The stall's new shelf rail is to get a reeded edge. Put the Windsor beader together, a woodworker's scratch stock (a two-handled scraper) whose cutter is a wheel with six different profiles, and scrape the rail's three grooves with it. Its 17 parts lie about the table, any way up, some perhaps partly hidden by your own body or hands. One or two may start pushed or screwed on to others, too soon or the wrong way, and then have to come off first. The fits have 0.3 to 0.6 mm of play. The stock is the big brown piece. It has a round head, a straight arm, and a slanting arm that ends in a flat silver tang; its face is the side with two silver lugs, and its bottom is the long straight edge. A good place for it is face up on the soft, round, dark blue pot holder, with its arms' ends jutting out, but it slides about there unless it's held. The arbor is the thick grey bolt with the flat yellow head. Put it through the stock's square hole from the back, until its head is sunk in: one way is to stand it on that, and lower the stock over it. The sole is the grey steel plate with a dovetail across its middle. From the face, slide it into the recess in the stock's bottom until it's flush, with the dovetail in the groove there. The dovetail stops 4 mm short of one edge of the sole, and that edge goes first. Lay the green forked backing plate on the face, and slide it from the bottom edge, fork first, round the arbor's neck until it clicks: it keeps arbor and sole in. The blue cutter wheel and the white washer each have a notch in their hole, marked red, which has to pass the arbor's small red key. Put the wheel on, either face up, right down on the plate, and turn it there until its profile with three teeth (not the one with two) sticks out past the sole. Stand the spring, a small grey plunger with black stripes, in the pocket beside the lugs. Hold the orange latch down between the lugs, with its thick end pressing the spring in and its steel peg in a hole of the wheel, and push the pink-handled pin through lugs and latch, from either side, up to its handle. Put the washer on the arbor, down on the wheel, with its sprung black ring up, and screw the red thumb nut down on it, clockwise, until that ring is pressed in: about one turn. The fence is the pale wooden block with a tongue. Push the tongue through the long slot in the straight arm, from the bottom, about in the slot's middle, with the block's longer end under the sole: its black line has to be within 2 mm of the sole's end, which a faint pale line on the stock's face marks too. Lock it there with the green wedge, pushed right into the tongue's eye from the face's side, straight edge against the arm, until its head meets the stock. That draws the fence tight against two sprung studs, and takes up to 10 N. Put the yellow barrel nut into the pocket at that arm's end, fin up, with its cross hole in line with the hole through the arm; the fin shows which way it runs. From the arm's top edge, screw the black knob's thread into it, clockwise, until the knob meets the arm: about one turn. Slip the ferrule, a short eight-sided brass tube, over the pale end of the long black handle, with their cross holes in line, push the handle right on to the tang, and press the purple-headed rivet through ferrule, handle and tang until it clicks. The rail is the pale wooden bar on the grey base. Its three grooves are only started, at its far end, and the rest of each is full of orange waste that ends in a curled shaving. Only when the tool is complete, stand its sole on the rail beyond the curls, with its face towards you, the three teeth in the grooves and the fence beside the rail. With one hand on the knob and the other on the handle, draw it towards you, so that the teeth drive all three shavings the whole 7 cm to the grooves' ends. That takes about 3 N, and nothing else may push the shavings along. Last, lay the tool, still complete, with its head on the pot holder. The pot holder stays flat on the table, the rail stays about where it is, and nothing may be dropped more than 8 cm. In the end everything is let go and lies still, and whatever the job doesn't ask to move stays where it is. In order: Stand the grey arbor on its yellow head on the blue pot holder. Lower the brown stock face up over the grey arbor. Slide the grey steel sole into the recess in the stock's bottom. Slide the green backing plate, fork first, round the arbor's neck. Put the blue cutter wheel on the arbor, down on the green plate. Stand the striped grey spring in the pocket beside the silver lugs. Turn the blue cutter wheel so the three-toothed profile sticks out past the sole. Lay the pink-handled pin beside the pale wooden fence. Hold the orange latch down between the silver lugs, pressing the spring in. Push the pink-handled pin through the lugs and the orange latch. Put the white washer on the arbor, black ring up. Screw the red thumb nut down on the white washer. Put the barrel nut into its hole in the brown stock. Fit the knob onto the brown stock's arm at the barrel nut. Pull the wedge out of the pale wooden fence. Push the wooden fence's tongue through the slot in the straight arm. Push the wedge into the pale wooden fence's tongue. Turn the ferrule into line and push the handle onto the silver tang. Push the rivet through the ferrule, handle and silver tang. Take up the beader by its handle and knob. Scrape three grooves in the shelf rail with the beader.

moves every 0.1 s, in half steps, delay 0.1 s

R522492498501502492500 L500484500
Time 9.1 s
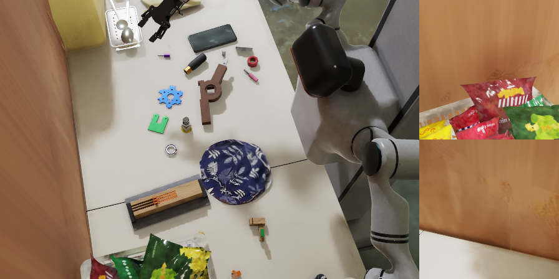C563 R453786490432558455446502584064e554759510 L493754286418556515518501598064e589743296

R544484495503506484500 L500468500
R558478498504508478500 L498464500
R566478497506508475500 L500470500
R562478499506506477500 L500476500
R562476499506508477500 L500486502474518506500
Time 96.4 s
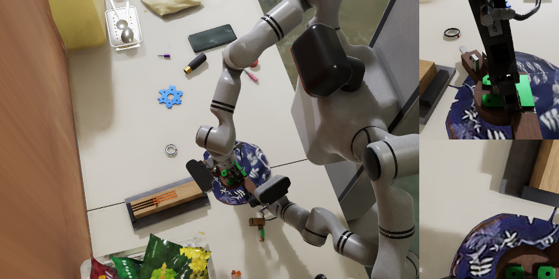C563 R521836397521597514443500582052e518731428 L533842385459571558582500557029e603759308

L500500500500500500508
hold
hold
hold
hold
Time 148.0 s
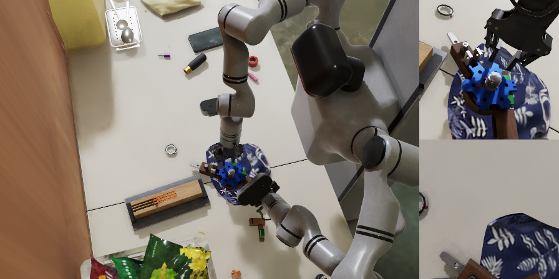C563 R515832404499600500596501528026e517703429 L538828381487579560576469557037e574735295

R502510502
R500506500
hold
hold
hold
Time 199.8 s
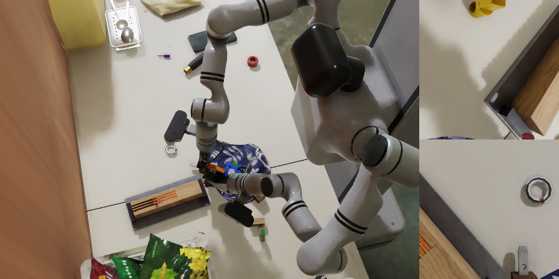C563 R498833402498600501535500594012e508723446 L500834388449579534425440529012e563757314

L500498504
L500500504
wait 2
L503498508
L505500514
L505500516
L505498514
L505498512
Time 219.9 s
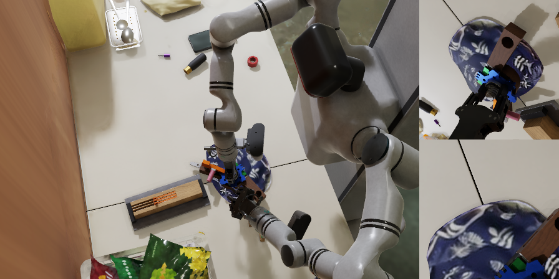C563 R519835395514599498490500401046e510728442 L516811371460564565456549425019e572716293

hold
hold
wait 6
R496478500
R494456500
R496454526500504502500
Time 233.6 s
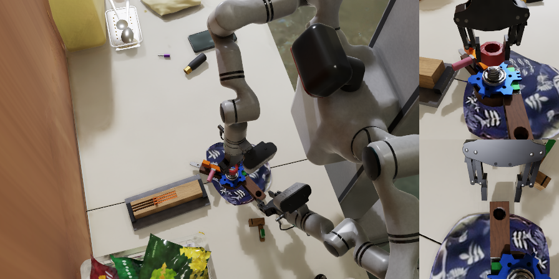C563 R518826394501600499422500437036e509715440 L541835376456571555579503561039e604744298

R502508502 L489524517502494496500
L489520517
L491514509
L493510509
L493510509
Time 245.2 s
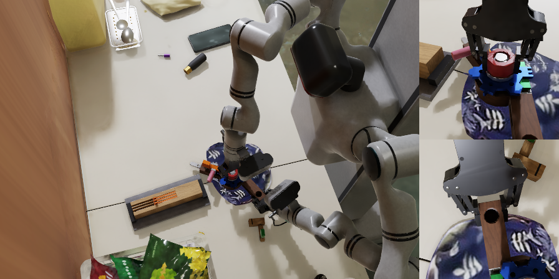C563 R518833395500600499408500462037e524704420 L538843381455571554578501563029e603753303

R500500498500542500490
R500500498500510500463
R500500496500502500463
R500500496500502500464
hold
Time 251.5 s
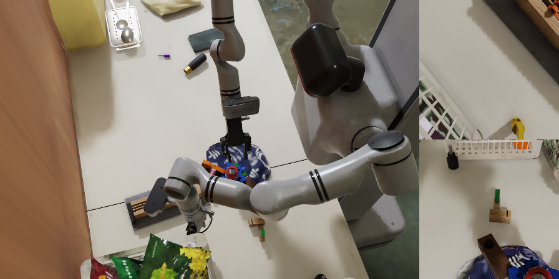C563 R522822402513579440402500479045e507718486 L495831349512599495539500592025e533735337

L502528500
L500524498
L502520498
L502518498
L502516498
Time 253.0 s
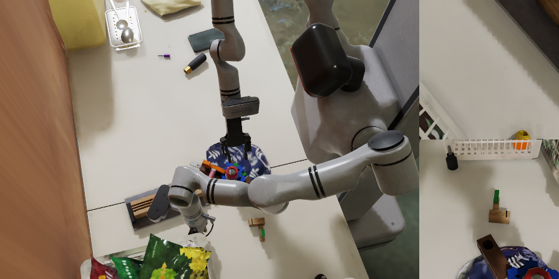C563 R522822401513579440402501480045e508718487 L496840349512599494539500592014e534740343

L498500502500500500486
L500500504500500500494
R498498498 L500500502500500500494
L500500498500500500494
L500500496
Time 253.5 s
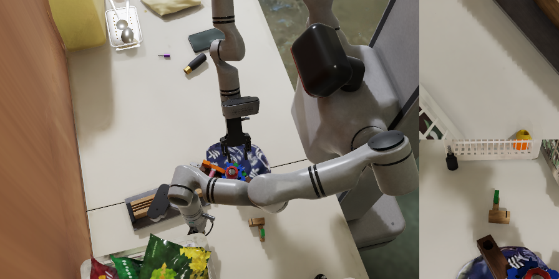C563 R522822402513579440402500480045e508719488 L496840349512599495539500592006e533740343

hold
hold
hold
Re505510512 L500480500
Re505510512 L500460500
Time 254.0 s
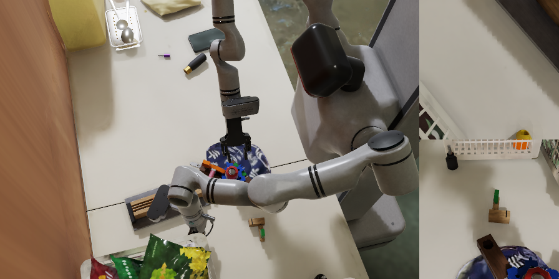C563 R522822401513579440402500480045e508720489 L496839350512599495539500592006e534739341

L510454503500494500494
L523458510500484500494
L540472521500474500494
L548484529498466502494
L554492532500466500494
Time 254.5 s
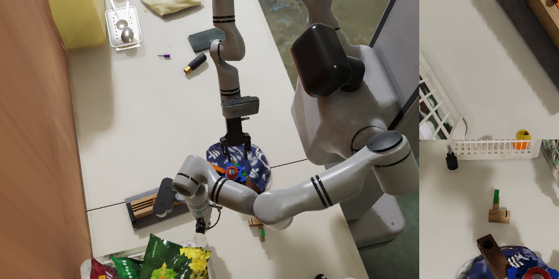C563 R522822402513579440402500480045e509721489 L503830355512599497520501598006e536737331

L556492530500466500494
L556492532500464500494
L555492534500466500494
L555492534500466500494
L555490534500464500494
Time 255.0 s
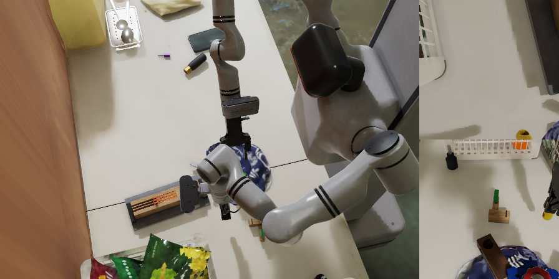C563 R522822402513579440402500480045e509721490 L517828365512599501486500599006e540741325

L555492534500464498494
L553492536500466498494e518532501
L555492538500466498494e518534505
L557492540502466498494
L553492536502470498494
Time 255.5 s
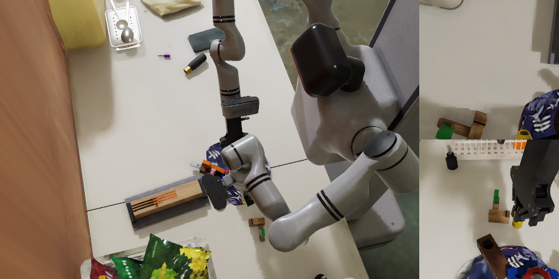C563 R522822402513579440402500480045e509721490 L531825375512599505453501588006e544746324

L544494531500474498494
L532498522500482498494
L521510513500490500494
L515518507500492500494
L515520509500494500494
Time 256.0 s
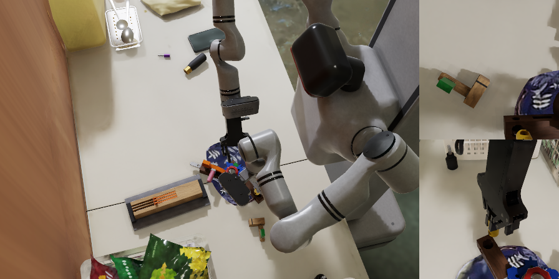C563 R522822402513579440402500480045e509721490 L538826380511599507439501579006e546750325

L509518507
L504516504
L502514500
L502516500
L502516502
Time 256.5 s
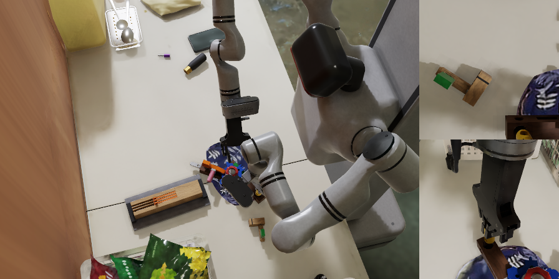C563 R522822402513579440402500480045e509721490 L538830380511599507438501578006e548753325

L502512502
L502506502
hold
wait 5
Re505508508 L502502500
Re505508508 L502504500502500498494
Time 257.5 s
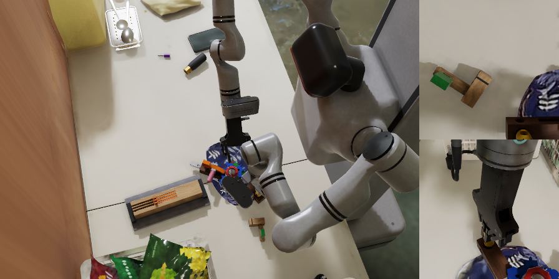C563 R522822401513579440402500480045e509721490 L539832380511599507438501578006e548753326

hold
hold
hold
hold
hold
hold
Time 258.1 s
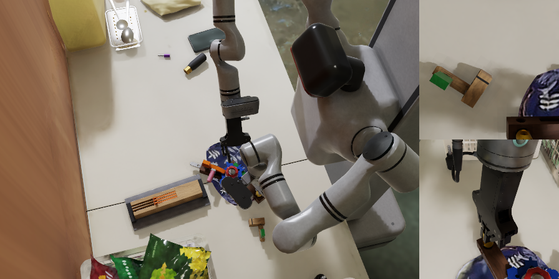C563 R522822402513579440402500480045e509722491 L539832380512599508438501579006e549754325

L500504500
L500506500
L500508500
L500510500
L500506500
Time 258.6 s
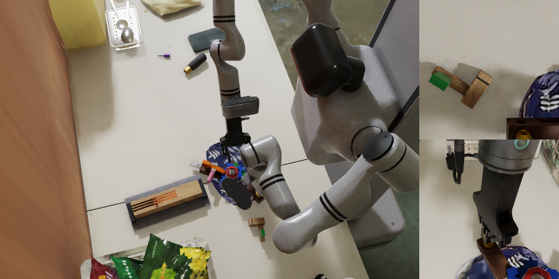C563 R522822402513579440402500480045e509722491 L539833381512599508438501578006e549754325

hold
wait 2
L500508500
L500514500
L500514500
L500512500
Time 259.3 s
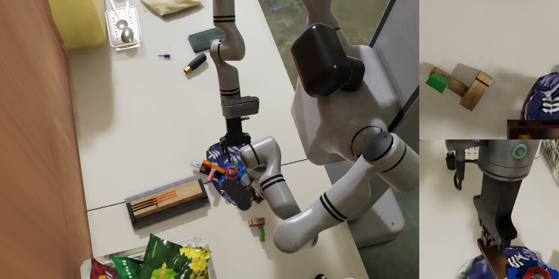C563 R522822402513579440402500480045e509722491 L539835380512599508438501578006e550755326

L502514500
L502514502
L502508502
hold
hold
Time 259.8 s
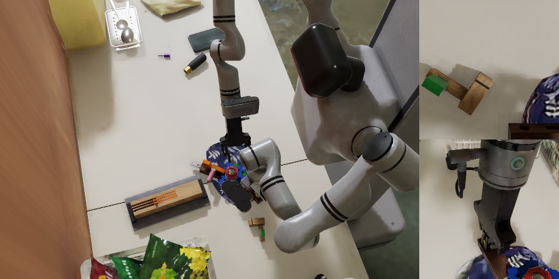C563 R522822402513579440402500480045e509722491 L539838380512599508438501578006e550756326

hold
L500500500500500500514
L500500500500500500506
hold
hold
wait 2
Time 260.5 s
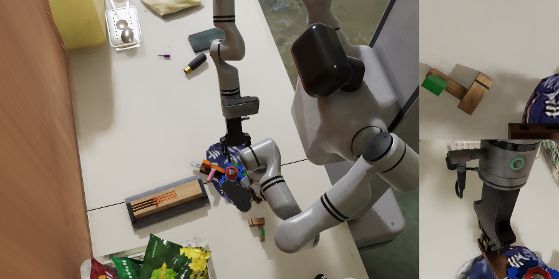C563 R522822402513579440402500480045e509722491 L539838380512599508438501578013e550755325

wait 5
L498476498
L496452496
L500452478498510496500
L513464461494522494500
L522478448491528491537
L530488446491534489537
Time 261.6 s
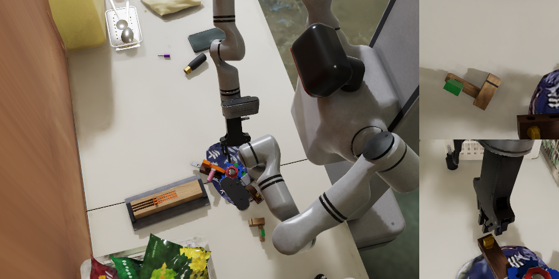C563 R522822402513579440402500480045e509722491 L542828374517598504450506586023e548751323

L532494440491534487526
L534494441493534484508
L532492440493532484500
L532492440493532484500
L532494440495532482500
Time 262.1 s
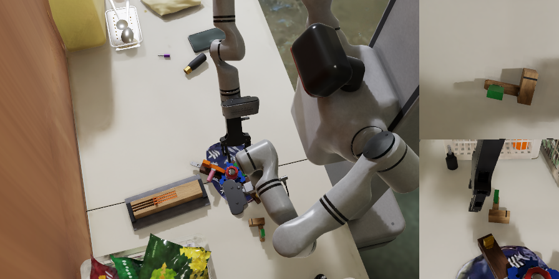C563 R522822402513579440402500480045e509722491 L551827359530595490481516597049e547747320

L534494441495532482500e507498489
L534492441495532482500e507500489
L534494441497532480500
L534494441498530478500
L534492439498528478500
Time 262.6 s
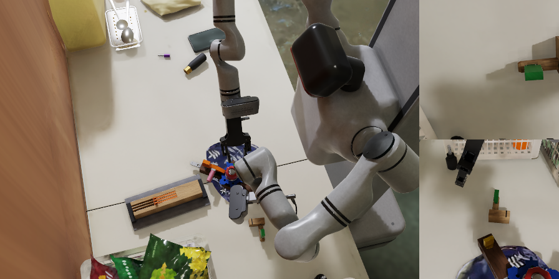C563 R522822402513579440402500480045e509722491 L560825345541588477516518597049e548745317

L536492441498528478500
L536492441500528478500
L534492443502528476500
L530492446500524478500
L519496464499514486500
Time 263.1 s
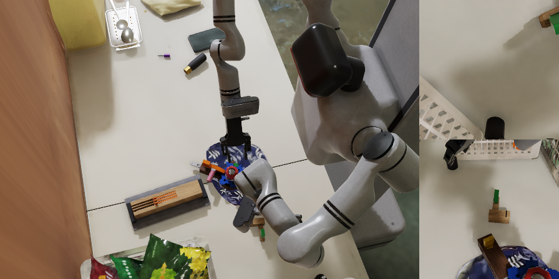C563 R522822402513579440402500480045e509722491 L568824330551579466544510589049e549744315

L518496471499512488500
L518496471501512486500
L516496473501510488500e496488496
L513496479501508492500e494486496
L505496484502508494500
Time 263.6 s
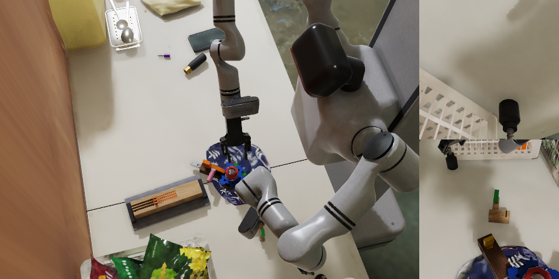C563 R522822402513579440402500480045e509722491 L572823324555574462553504585049e550743313

L505498486500506494500
L505498488500504494500
L507498487502506494500
L507498487502506494500
L507498487500504496500
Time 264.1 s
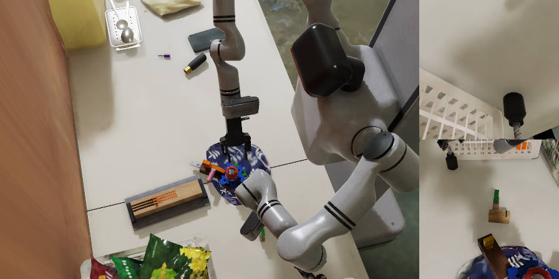C563 R522822402513579440402500480045e509722491 L574823321557571459558500581049e550742313

L503498492
L500498496
hold
hold
L500520498
L500540498
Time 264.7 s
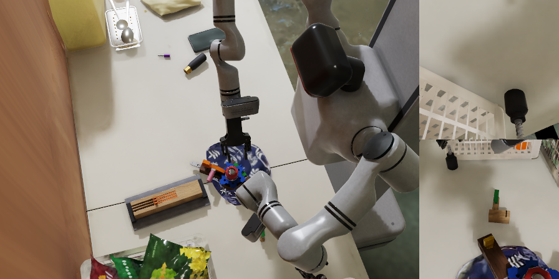C563 R522822402513579440402500480045e509722491 L574824319557571458559500581049e550743314

L504558500
L504560500
L504544502
L506532500
L508530497e521530507
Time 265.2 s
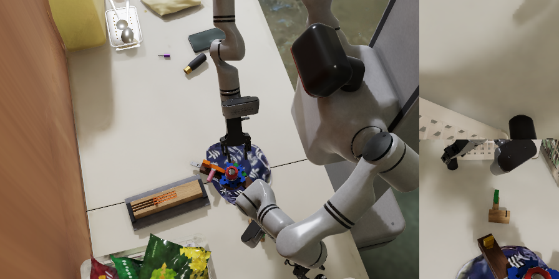C563 R522822402513579440402500480045e509722491 L575836319557571459559500581049e552749316

L506518498e520526505
L510514497
L510516493
L510514495
L510512495
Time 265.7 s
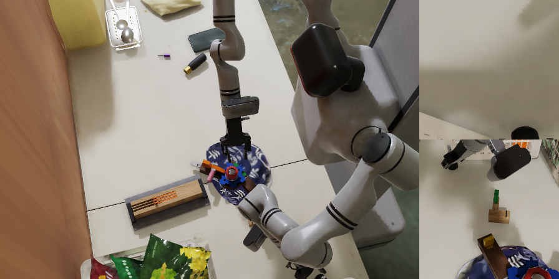C563 R522822402513579440402500480045e509722491 L577840318557571459558500581049e555753317

L508512495
L510512493
L506508496e518514499
L506506496e518516501
L508506497
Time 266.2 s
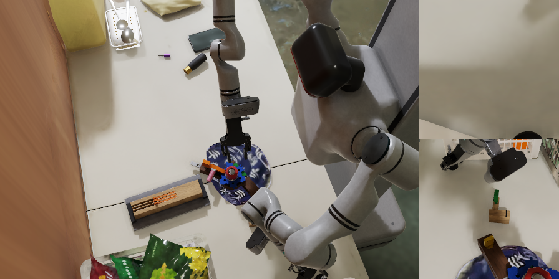C563 R522822402513579440402500480045e509722491 L579842316557571458559500581049e557755316

L504504500
hold
hold
hold
L498500500500500500460
L500500500500500500460
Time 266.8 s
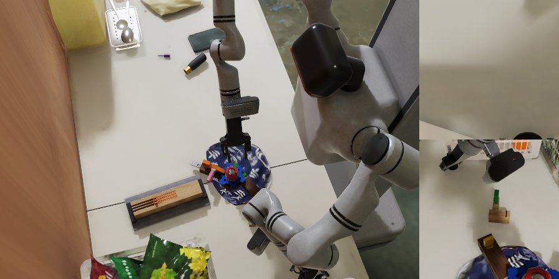C563 R522822402513579440402500480045e509722491 L580843316558570459559500581038e559756316

L500500500500500500462
L498500500500500500468
L500500500500500500468
L500500500500500500468
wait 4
R500484500 L500480500
R500468500 L500458500
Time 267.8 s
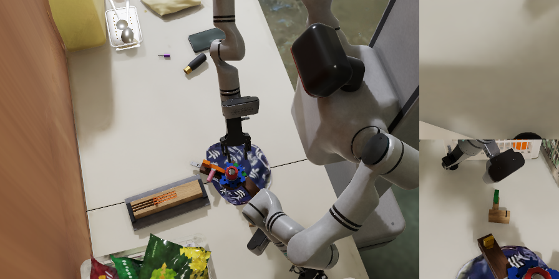C563 R523822402513579440402501480045e509721491 L580842316557571459559500581032e558755316

R494462498 L495448516
R492464501 L492450533
R494478502495474520500 L484464553504502502490
R494492502491450539500 L478474562508502505490
R498502504493454537500 L480482560510502505490
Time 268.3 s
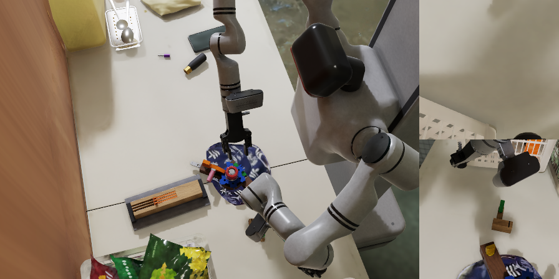C563 R522815401513579440409485461045e510717493 L576831326556573460558499581032e555752315

R498502502491444545500 L472484550519504511490
R500500500488426555500 L461484549527504518490e494466472
R500500500488424557500 L455482545530502524490e503460462
R500502502488426557500 L453482544530502524490
R502500502488424559500 L457484541530502524490
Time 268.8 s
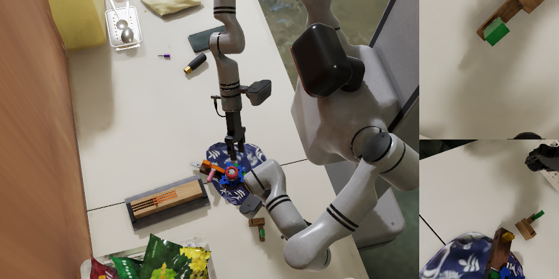C563 R522815402513579440469446422045e511719495 L566827340541588478562490578032e555747312

R502500500488424557500 L459486541530502522490
R500500500488424557500 L459486541530502522490
R498502500488426557500 L457484545530502524490
R500500500488424559500 L459484543530502524490
R500500500488424557500 L457484543530502524490
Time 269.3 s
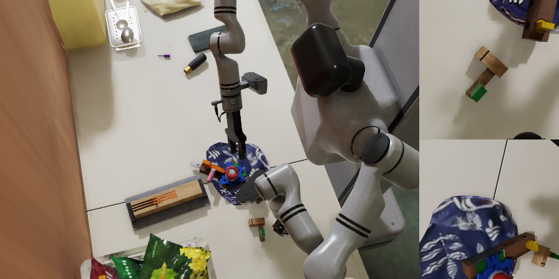C563 R522815402512579440557445439045e511720496 L555823353521598504568483572032e562743304

R500500500488424557500 L457484541528502524490
R498500500488426557500 L457486543528502526490
R500500500486424559500 L459486543528502526490
R502500500486424559500 L459484543528502526490
R500500500488424557500e496492494 L457484545528502526490
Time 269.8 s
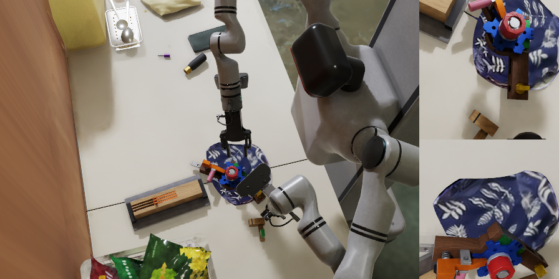C563 R522815402512579440599490506045e512721496 L543819365498596529575482564032e575744299

R500500500488422559500e495490492 L459484545528502526490e562526499
R496498498488426559500 L459484545528502526490e565530505
R496500500488424559500 L459484547528500526490
R498500500488422559500 L457484547528500526490
R496500502488426557500 L457484547528500526490
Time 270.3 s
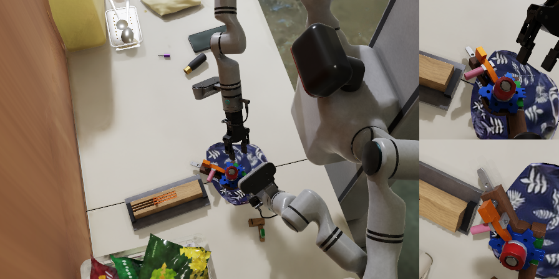C563 R522815402513579440559543568045e511720495 L531815377477582552581487557032e589749300

R498500500488424557500 L457484547528498526490
R498500502488424557500 L459484547528498526490
R509492507486452531500 L459484549530500526490
R519486517486480503500 L459482549530500526490
R526482532483484491500 L459482549528498524490
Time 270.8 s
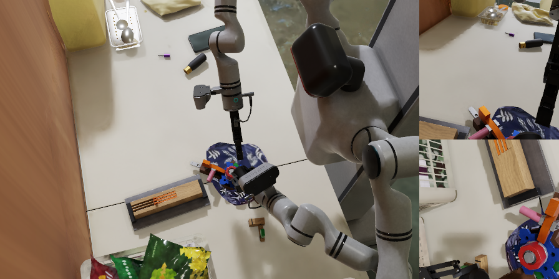C563 R524813403517576437496564576045e515724500 L519810389459558570585496553031e599757306

R533478540479480489500 L459482549528498524490
R527476540477482488500 L467484541523498518490
R514474533473480490500 L476486530521496513490
R490472525471480490500 L487490515511498507490
R471470520471480492500 L498498506
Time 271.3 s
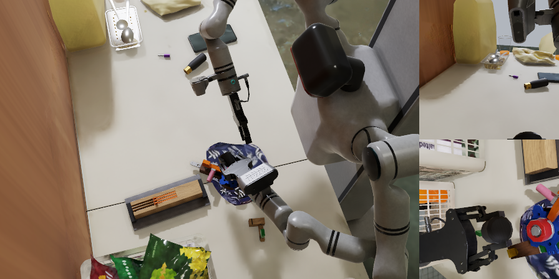C563 R527807411535559427485580558045e525735509 L512807397450539578585501553031e601765314

R463474509473484494500
R468480502480488495500
R472484500484490497500
R476486500488492499500
R484490499492494499500
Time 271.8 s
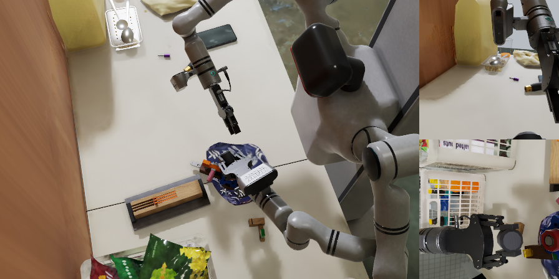C563 R518802414545545423481589541045e523743502 L512807397450539578585501553031e602765315

R486490499492496499500
R486492499492496499500
R488492499494496498500
R488492499494496500500
R486492499492496501500
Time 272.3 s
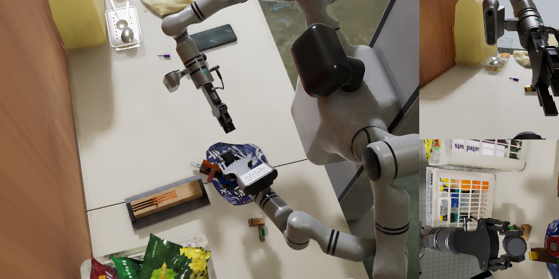C563 R515800414548540422480592535045e520744497 L512807397450538578585501553031e602765315

R490494499
R498496496
hold
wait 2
R492504477
R487512455
